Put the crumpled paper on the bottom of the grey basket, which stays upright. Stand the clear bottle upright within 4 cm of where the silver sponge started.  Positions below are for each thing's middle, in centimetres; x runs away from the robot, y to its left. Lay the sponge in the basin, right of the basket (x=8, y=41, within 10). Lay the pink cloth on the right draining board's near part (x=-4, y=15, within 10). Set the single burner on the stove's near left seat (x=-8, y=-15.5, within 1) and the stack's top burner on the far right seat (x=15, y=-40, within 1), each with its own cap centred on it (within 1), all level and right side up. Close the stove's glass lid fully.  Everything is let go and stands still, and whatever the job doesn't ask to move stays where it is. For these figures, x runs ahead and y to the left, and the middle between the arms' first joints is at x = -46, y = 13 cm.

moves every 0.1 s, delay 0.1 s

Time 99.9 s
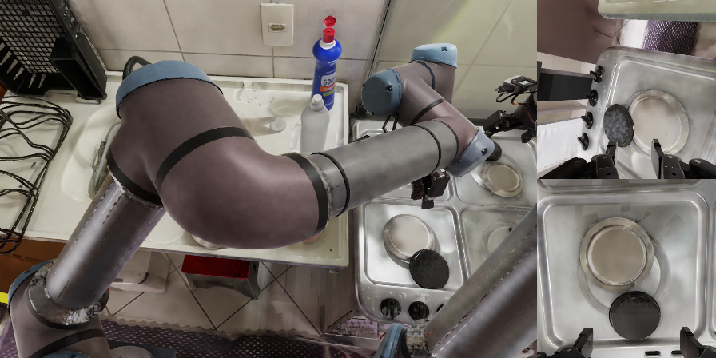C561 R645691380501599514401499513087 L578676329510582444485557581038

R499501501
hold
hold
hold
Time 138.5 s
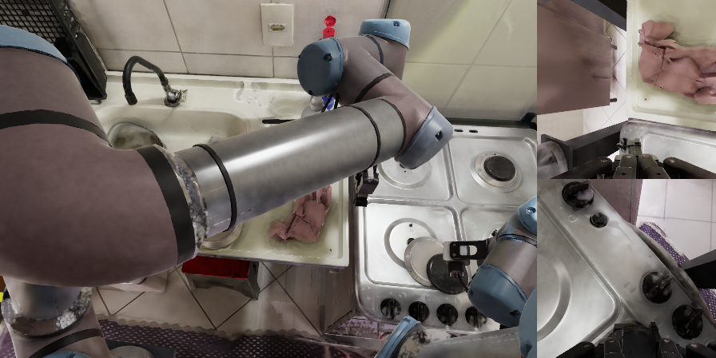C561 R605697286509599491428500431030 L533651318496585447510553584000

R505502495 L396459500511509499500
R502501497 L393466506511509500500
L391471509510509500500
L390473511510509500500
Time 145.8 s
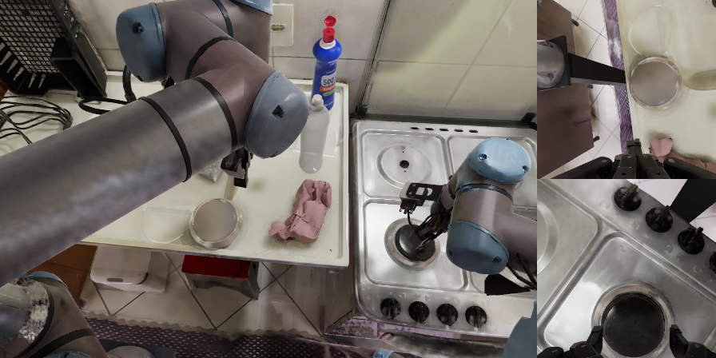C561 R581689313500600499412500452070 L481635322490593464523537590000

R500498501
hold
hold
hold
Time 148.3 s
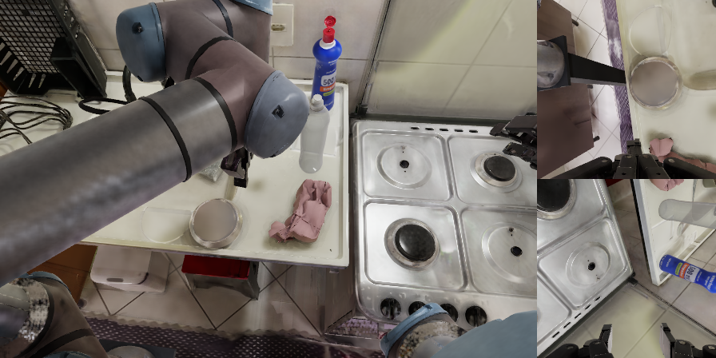C561 R603630345471560575438429533052 L481635322490593464523537590000

R523460561512523519500
R523461559512522518500
R522462559512522518500
R523462560512522518500
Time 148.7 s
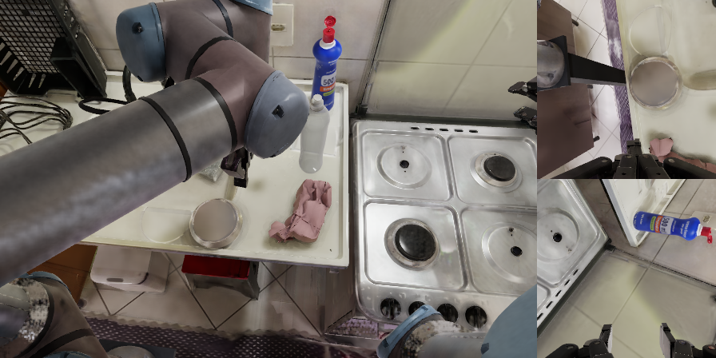C561 R610621360479548585456418536052 L481635322490593464523537590000

R524462561512523518500
R525460564512524519500
R526458566513525520500
R529454573515528521500
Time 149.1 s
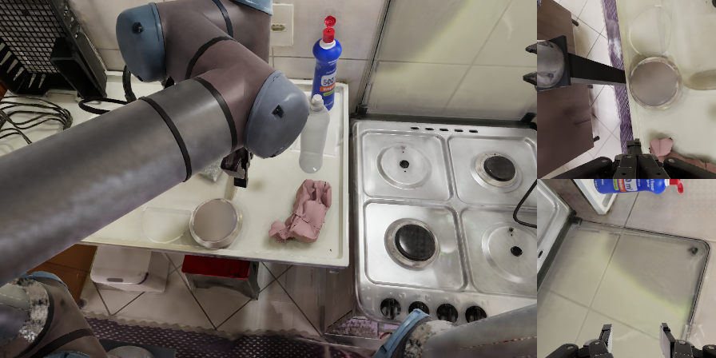C561 R616612375490538592476409534052 L481635322490593464523537590000

R532451578516530523500
R525461562513524518500
R517472543509517513500
R508484525506509508500
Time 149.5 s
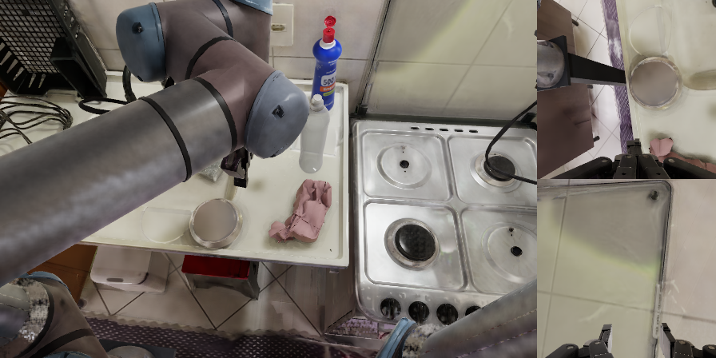C561 R623601391507527596498404527052 L481635322490593464523537590000

R503492513503504504500
R501496506502502502500
R500498503
R499499502
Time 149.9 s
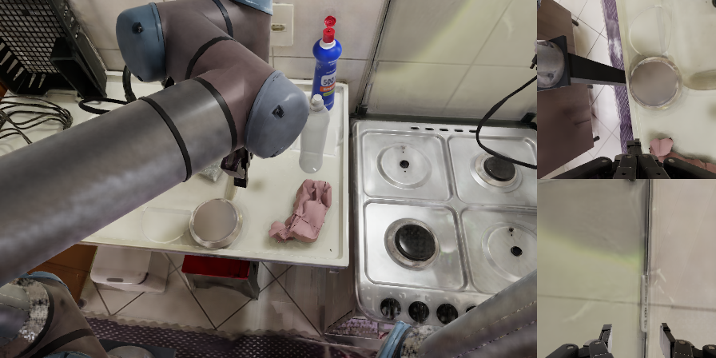C561 R624599394510524597502403524052 L481635322490593464523537590000

hold
hold
hold
hold
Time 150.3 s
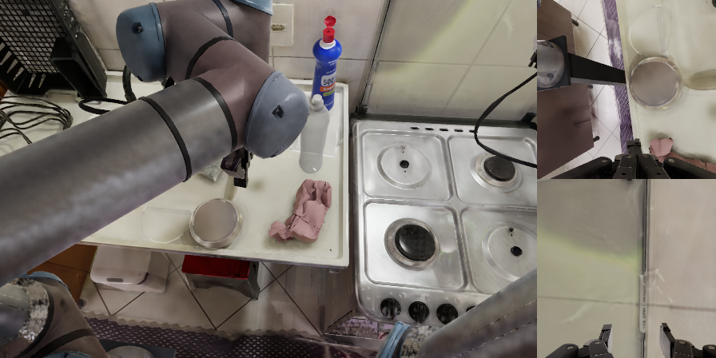C561 R624599394510524597502403524052 L481635322490593464523537590000

hold
R503505519
R506509540
R508513559
R510516572
R508514564
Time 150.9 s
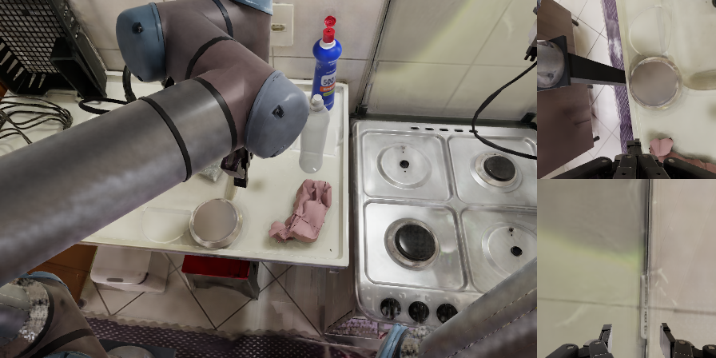C561 R626601404509524597502403524052 L481635322490593464523537590000

R506511551
R503507533
R502504519
R501505510
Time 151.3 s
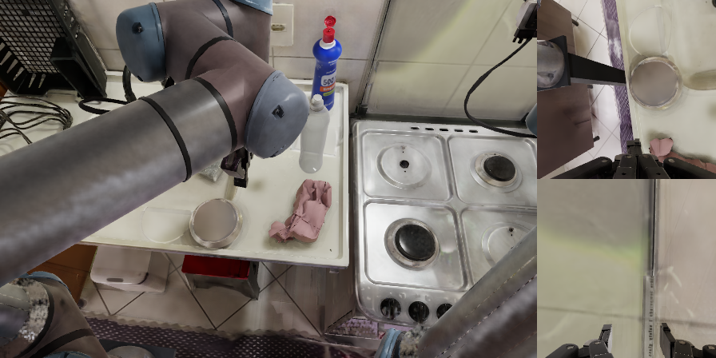C561 R627604415509524597502403524052 L481635322490593464523537590000

R501507505
R501509502
R500510501
R500508500
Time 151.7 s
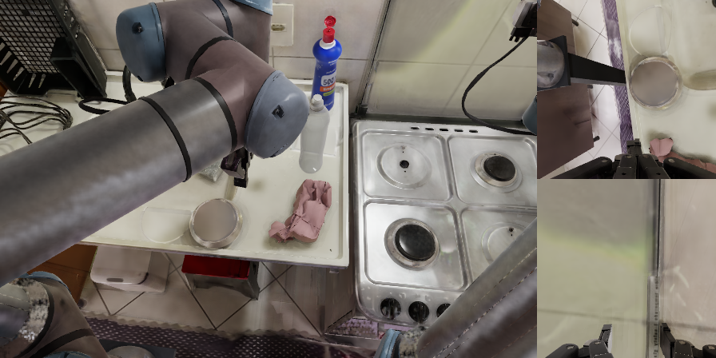C561 R627605417509524597502403524052 L481635322490593464523537590000

R500505499
R499505491
R498504482
R497504474
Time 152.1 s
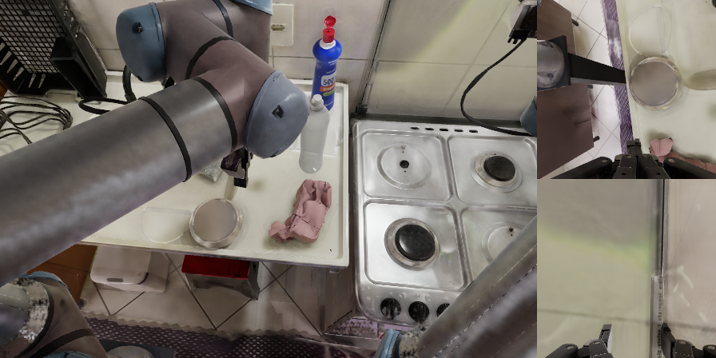C561 R627606416510523597502403523052 L481635322490593464523537590000

R497504469
R497504474
R498504481
R499504488
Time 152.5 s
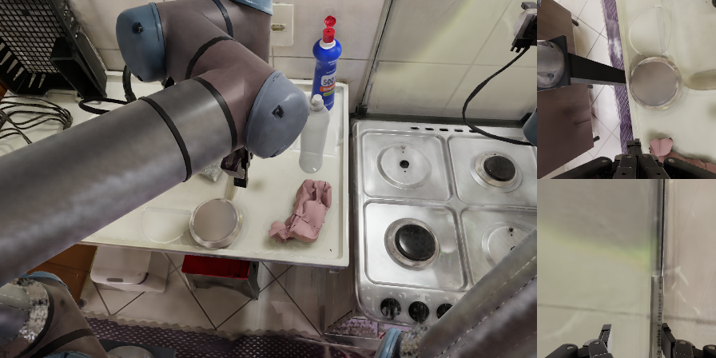C561 R626606410510523597502403523052 L481635322490593464523537590000

R499504493
R500504496
R500504497
R500504497
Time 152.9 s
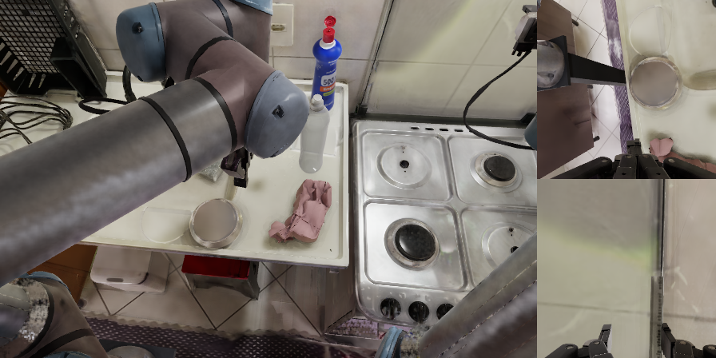C561 R626606409510523597502403523052 L481635322490593464523537590000

R500504497
R499498497494500501486
R499491496490500502486
R499490495482500502486
R499488494477500503490
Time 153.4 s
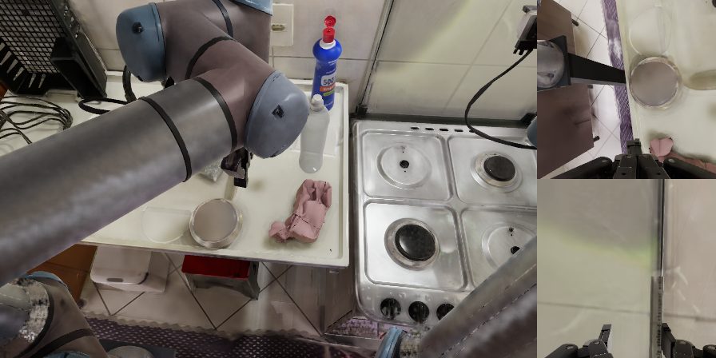C561 R626604409509528596502404528042 L481635322490593464523537590000

R499492493472500503500
R499492492470500503500
R499491491469500503500
R498490491468500503500
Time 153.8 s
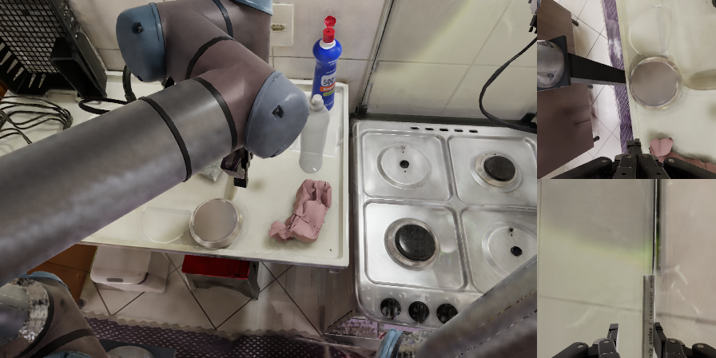C561 R627603408508550586505413549038 L481635322490593464523537590000

R498491493468500503500
R498492495467500503500
R500497506475500502500
R502502516483500501500
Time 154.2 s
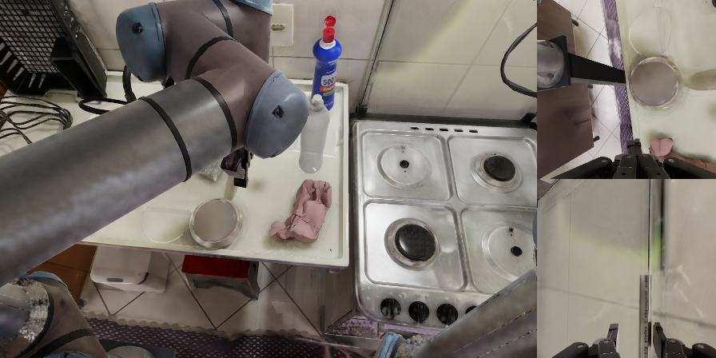C561 R626601407507571570507429570038 L481635322490593464523537590000

R502505506490500501500
R500505493495500500500
R498505473
R497504458
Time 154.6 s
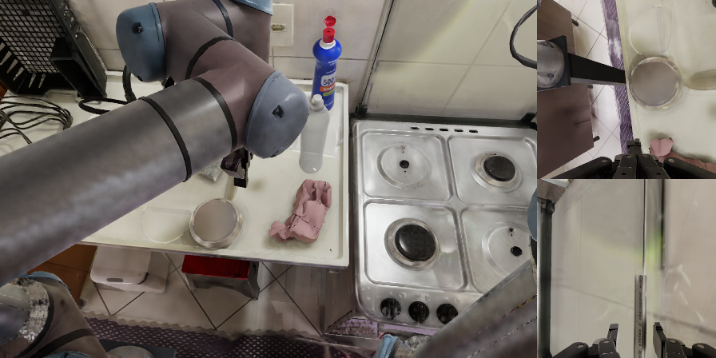C561 R626603409506576564508436576038 L481635322490593464523537590000

R496506442
R495509432
R493515422
R492521415
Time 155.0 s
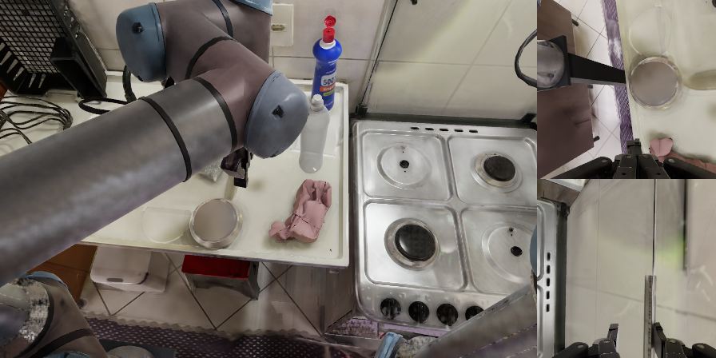C561 R625604395506577564507436576038 L481635322490593464523537590000

R491528411499500500500
R491533410
R491540411
R491545414
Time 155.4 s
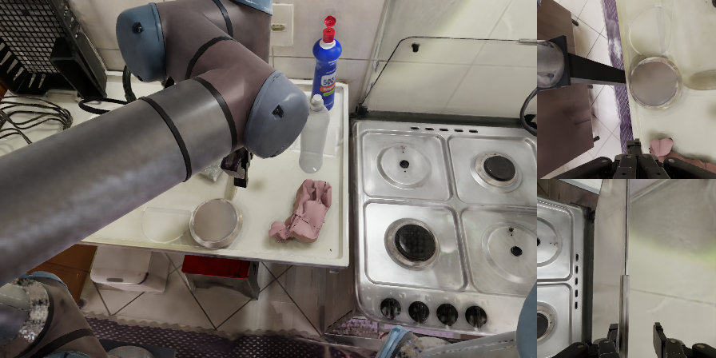C561 R623611374506577563507437577038 L481635322490593464523537590000

R491551417
R491557419
R491563423498499500500
R491569427497499500500
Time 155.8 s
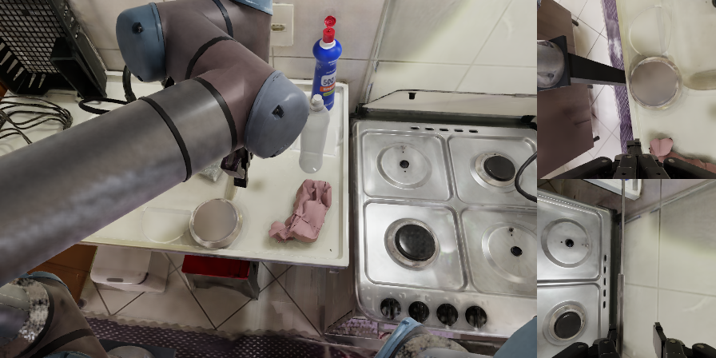C561 R621624355506578563507437577038 L481635322490593464523537590000

R491575433495498500508
R491579437494497500508
R491584443493497501513
R492587448493496501513
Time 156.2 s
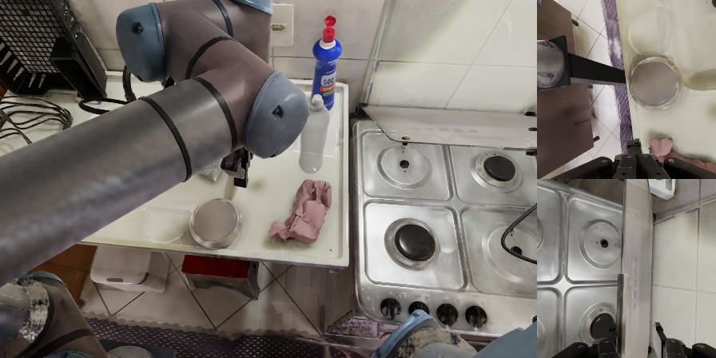C561 R619643339504581559506441581044 L481635322490593464523537590000

R492587455494496500511
R493587461494496500509
R493585468494497500508
R494582474495497500507
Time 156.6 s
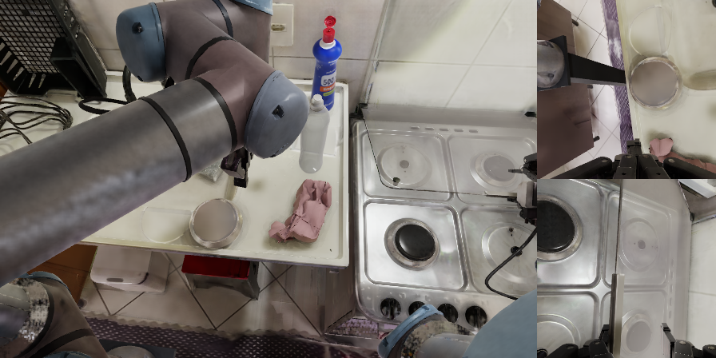C561 R618664328502584554504446584055 L481635322490593464523537590000

R495578479496498500505
R495572483497498500500
R500500500500500500500
R500500500
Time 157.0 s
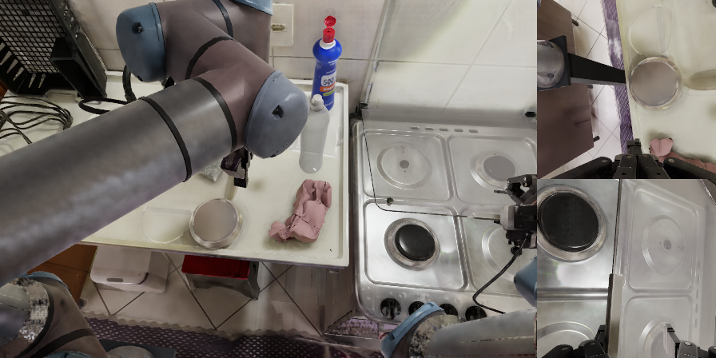C561 R617677325501586551503449586060 L481635322490593464523537590000

R500490501
R500490501
R500494500
R499498499
